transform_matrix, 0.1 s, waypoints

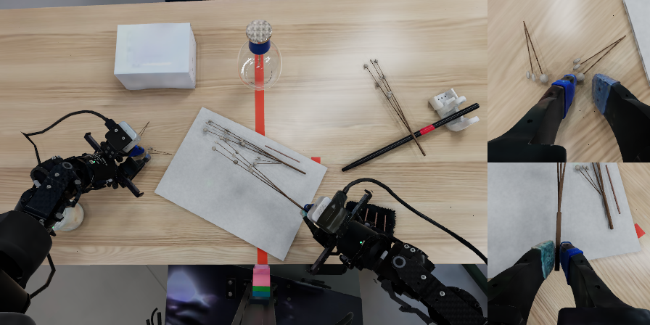R 185 -84 65, 47 59 -66, 78 -63 -1, 3. L 310 244 12, 40 -43 -81, -73 -68 0, 16. Camera 146 -4 701, 20 5 -98, -1 -100 -6
right matrix: 0.418 0.779 0.467 0.185 0.513 -0.627 0.586 -0.084 0.749 -0.006 -0.662 0.065; gripper: 0.003
left matrix: 0.552 -0.731 0.400 0.310 -0.590 -0.682 -0.432 0.244 0.589 0.002 -0.808 0.012; gripper: 0.016

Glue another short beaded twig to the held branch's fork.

right matrix: 0.425 0.772 0.473 0.185 0.514 -0.636 0.576 -0.084 0.745 -0.001 -0.667 0.064; gripper: 0.000
left matrix: 0.549 -0.733 0.402 0.312 -0.593 -0.681 -0.430 0.244 0.589 -0.002 -0.808 0.012; gripper: 0.015
